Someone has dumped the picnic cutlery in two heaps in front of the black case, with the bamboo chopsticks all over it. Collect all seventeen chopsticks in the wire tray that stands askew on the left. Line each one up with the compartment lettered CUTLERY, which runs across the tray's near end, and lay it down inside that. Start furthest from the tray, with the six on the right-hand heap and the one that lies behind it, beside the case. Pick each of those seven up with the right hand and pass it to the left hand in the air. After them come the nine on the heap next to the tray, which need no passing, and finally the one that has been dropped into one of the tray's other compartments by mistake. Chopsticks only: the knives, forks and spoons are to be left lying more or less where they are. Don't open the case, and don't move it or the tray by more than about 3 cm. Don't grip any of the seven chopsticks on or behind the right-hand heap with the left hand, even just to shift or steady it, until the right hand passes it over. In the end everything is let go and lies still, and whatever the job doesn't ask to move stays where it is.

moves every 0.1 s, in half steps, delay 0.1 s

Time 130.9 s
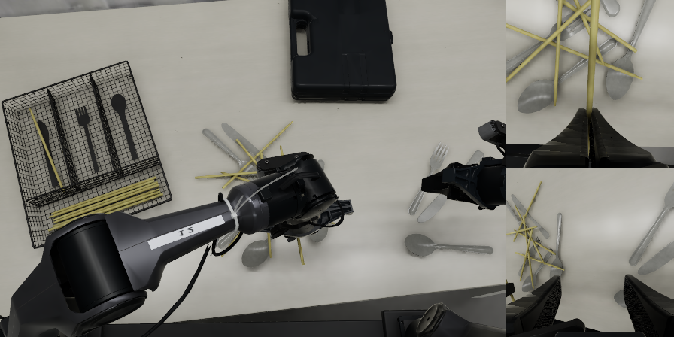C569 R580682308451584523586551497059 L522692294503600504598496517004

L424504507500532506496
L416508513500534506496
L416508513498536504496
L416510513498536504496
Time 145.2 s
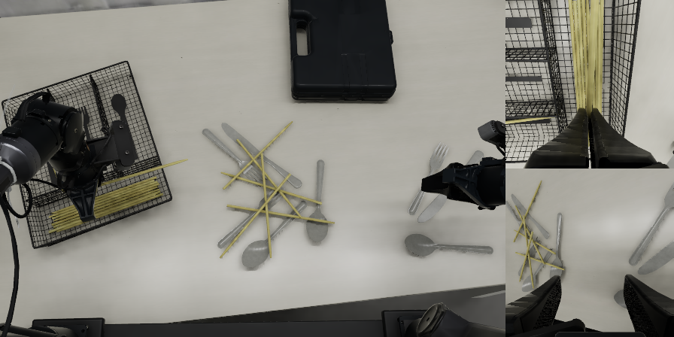C569 R580682308451584523586551497059 L431691310491600498531501405004

L423518475498490506497
L425528477500490506497
L445552482500496504497
L462568487
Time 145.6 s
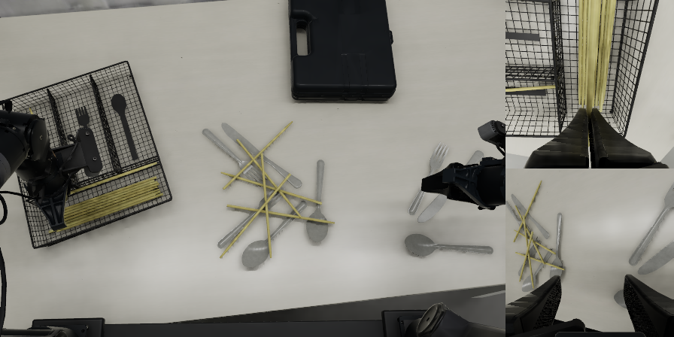C569 R580682308451584523586551497059 L419693306488599497537502407004

L482584493
L492592494
L500580496
L500566496
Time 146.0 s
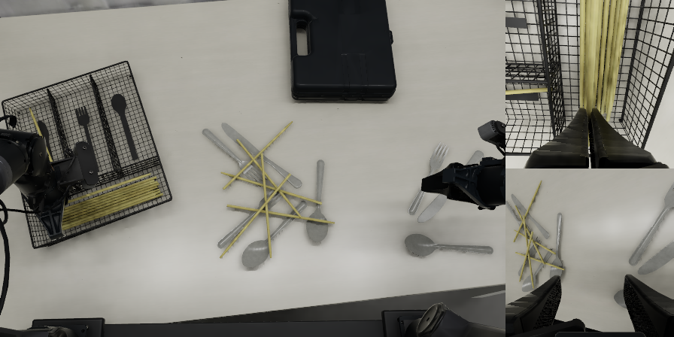C569 R580682308451584523586551497059 L415704306488599498536502407004

L500546494
L502532492
L502522490498498498514
L502518490496498498511
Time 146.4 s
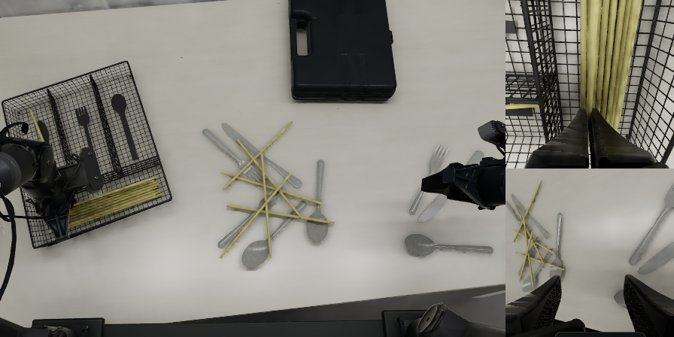C569 R580682308451584523586551497059 L415710306488599499535503407005

L502516490496498498507
L502514490
L502514490
L502514490
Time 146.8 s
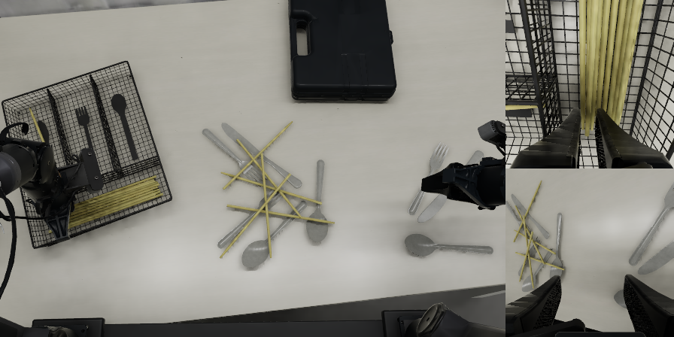C569 R580682308451584523586551497059 L415710306488599499536503407014

L502480492
L502446494
L512408498500496500500
L524384501502492498500
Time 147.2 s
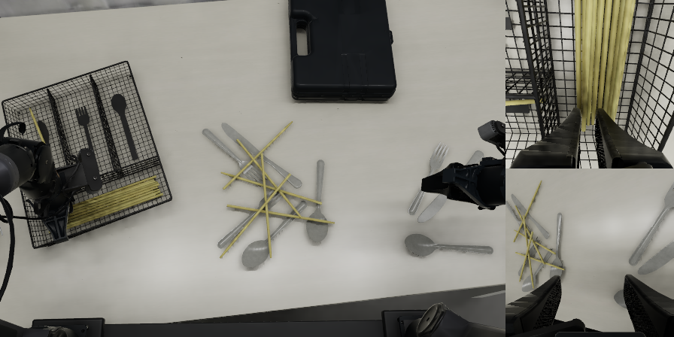C569 R580682308451584523586551497059 L415707305488599498537502407014

L550404502504490496500
L572432501504488494500
L576456501502486494500
L582470505504486494511
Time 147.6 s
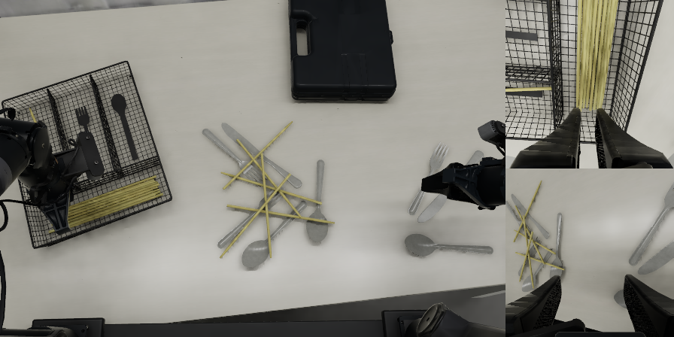C569 R580682308451584523586551497059 L422694306489599499541503409014

L588478507504484494511
L586484507504486494507
L588488507504484494500
L590492505504484494500
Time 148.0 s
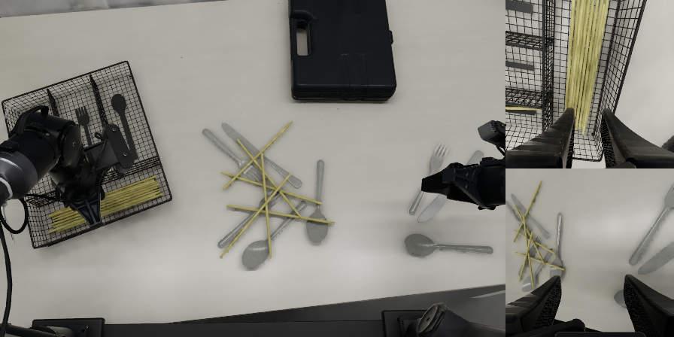C569 R580682308451584523586551497059 L435691307492600500547504412025

L586494505502486494500
L588492505502486494500
L590492505502486494500
L588492503502486496500
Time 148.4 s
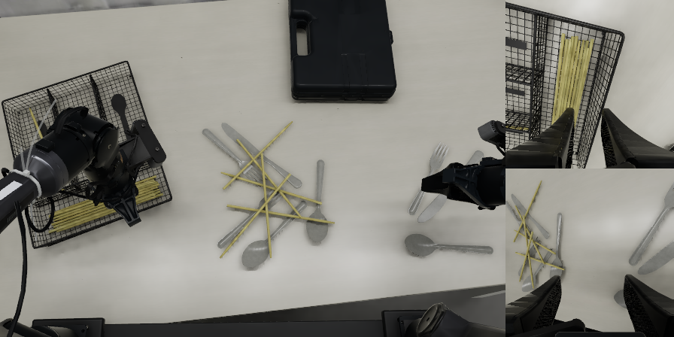C569 R580682308451584523586551497059 L449691308494600502553505415025

L588492503500484494500
L590492503500484494500
L588492503500486494500
L590492503502486494500
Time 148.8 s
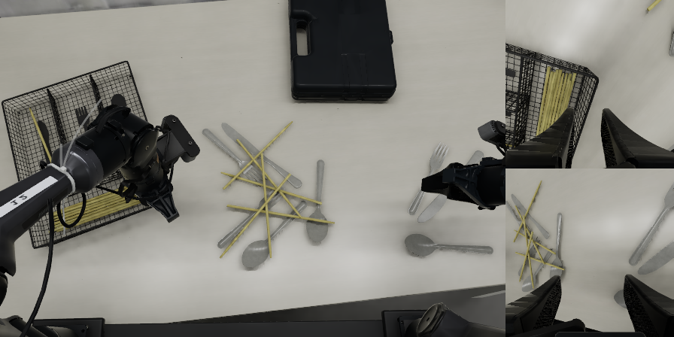C569 R580682308451584523586551497059 L463691309497600503559504419025

L592492503502486494500
L588492501500486494500
L588492501500486494500
L590492501500486494500
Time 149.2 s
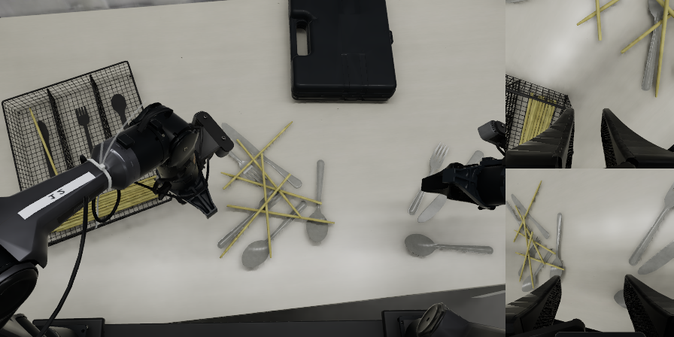C569 R580682308451584523586551497059 L477690310499600504564504423025

L588492501500486494500
L590490501500486494500
L592490499500486494500
L588490499500486496500
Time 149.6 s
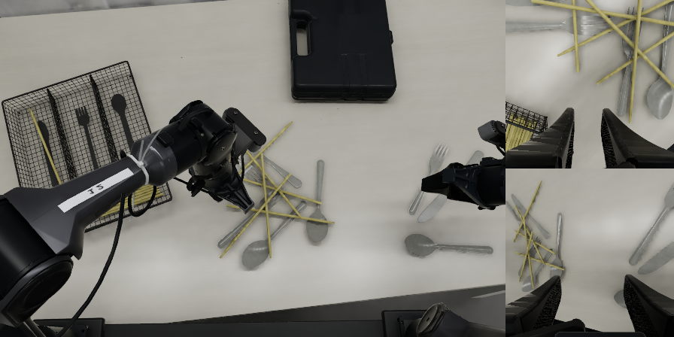C569 R580682308451584523586551497059 L490690311502600505569503428025

L578490497500488496500
L566492496500488496500
L554492496500490496500
L546492496500492496500
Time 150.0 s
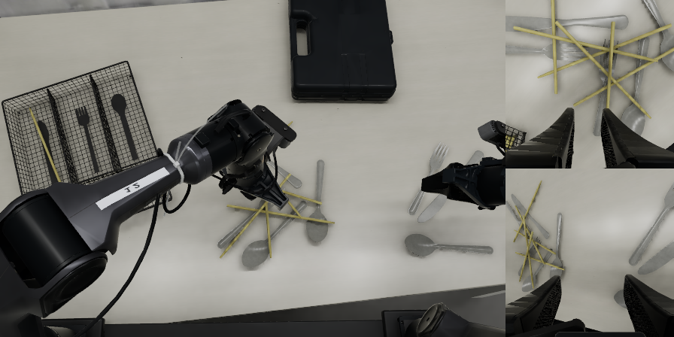C569 R580682308451584523586551497059 L502690312503600506574502433025

L540490497500494496500
L534490495
L530492493
L524492493
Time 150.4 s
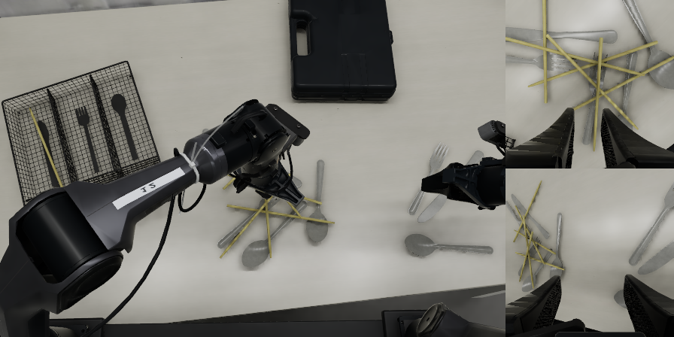C569 R580682308451584523586551497059 L507690313504600507576501435025

L516498493
L512504494
L510508494
L508506492
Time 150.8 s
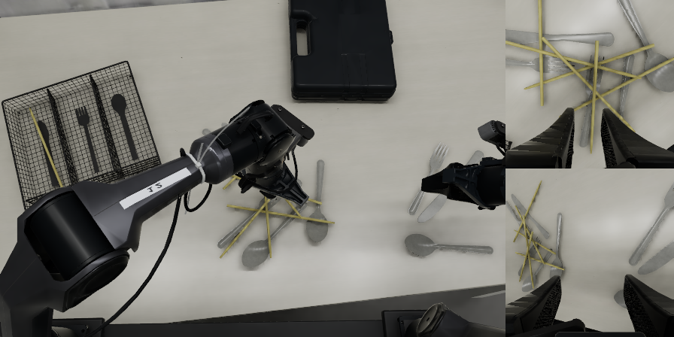C569 R580682308451584523586551497059 L509691312504600506576501435025

L508502492
L508500492
L510498494
L510498494
L510498494
L508498494
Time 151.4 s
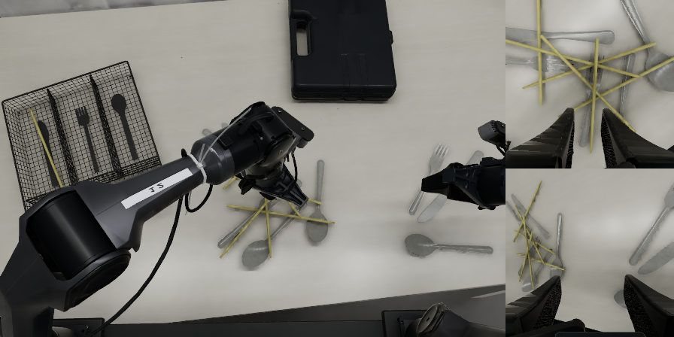C569 R580682308451584523586551497059 L509691312503600506576501435025

L506498498
hold
hold
hold
L515512515500498500489
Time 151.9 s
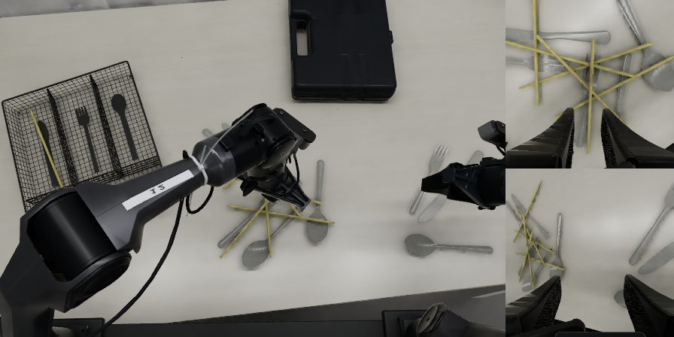C569 R580682308451584523586551497059 L509691311504600506576501435025

L529526529500500500489
L539536539500500500494
L540538543
L531544535
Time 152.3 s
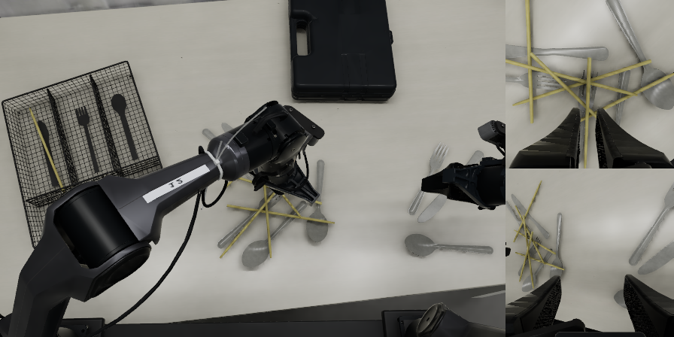C569 R580682308451584523586551497059 L515696316505600506576500435015

L521552527
L509554514
L502550508
L502536508
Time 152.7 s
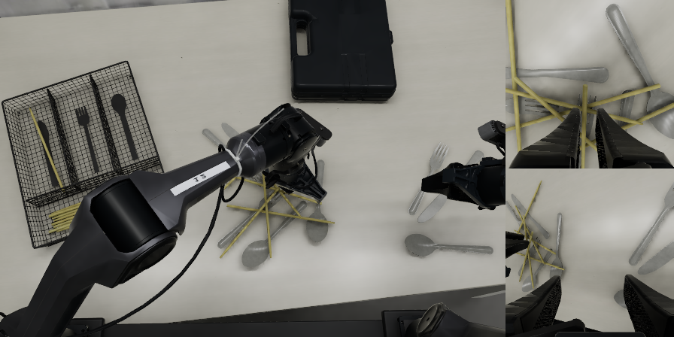C569 R580682308451584523586551497059 L518705319504600505576501436015

L500528506
L496518502
L496510502
L494506502
